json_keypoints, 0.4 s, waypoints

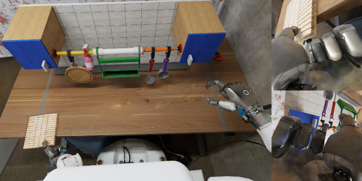R 372 -336 288, 52 55 -66, -81 6 -58, 34, tips -47 -143 241, -43 -185 240, -19 -147 138, 2 -149 134, 22 -156 126. L 275 438 8, 87 49 1, 1 0 -100, 12, tips -68 157 222, -68 179 224, -35 155 128, -17 158 123, 1 165 116. Camera 19 -17 903, 52 -2 -85, -5 -100 0
{"right": {"points": [310.3, -401.5, 367.3, 394.1, -337.3, 304.1, 350.2, -333.9, 272.5], "thumb": [-46.9, -142.8, 240.6], "index": [-43.1, -185.0, 240.4], "middle": [-18.6, -147.3, 138.3], "ring": [2.3, -149.4, 133.8], "little": [22.3, -156.3, 125.7]}, "left": {"points": [171.0, 378.8, 6.4, 275.6, 438.1, -8.3, 275.1, 438.1, 23.7], "thumb": [-68.0, 157.3, 222.5], "index": [-67.6, 178.5, 223.7], "middle": [-35.3, 155.4, 127.6], "ring": [-16.7, 158.2, 123.3], "little": [1.5, 164.8, 116.5]}}

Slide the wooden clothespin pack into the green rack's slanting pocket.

{"right": {"points": [310.4, -401.4, 367.4, 395.2, -337.3, 304.9, 349.1, -333.9, 271.8], "thumb": [-47.0, -143.0, 240.6], "index": [-42.9, -184.5, 240.3], "ring": [2.3, -149.6, 133.7]}, "left": {"points": [177.7, 379.2, 48.2, 282.0, 438.9, 39.9, 281.7, 438.9, 59.8], "thumb": [-68.0, 157.1, 222.5], "index": [-67.5, 178.3, 223.6], "ring": [-16.7, 158.0, 123.5]}}
